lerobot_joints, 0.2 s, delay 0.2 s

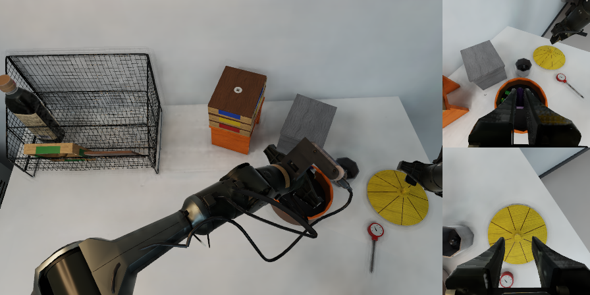R joints -32 89 -55 0 37 -1, 300 -476 112, 31 -19 -93, -51 -86 0, 40. L joints -58 110 -93 -2 24 2, 297 -179 213, 41 -65 -64, -85 -52 -2, 10. Camera 25 15 792, 50 -3 -87, -5 -100 0
{"right_j1.pos": -31.8, "right_j2.pos": 89.0, "right_j3.pos": -54.6, "right_j4.pos": 0.2, "right_j5.pos": 37.3, "right_j6.pos": -1.2, "right_grip.pos": 40, "left_j1.pos": -58.3, "left_j2.pos": 109.7, "left_j3.pos": -92.6, "left_j4.pos": -2.2, "left_j5.pos": 24.4, "left_j6.pos": 2.5, "left_grip.pos": 10}

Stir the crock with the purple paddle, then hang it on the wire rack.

{"right_j1.pos": -31.8, "right_j2.pos": 89.0, "right_j3.pos": -54.6, "right_j4.pos": 0.2, "right_j5.pos": 37.3, "right_j6.pos": -1.2, "right_grip.pos": 40, "left_j1.pos": -58.5, "left_j2.pos": 109.7, "left_j3.pos": -92.8, "left_j4.pos": -3.5, "left_j5.pos": 22.6, "left_j6.pos": 2.7, "left_grip.pos": 0}
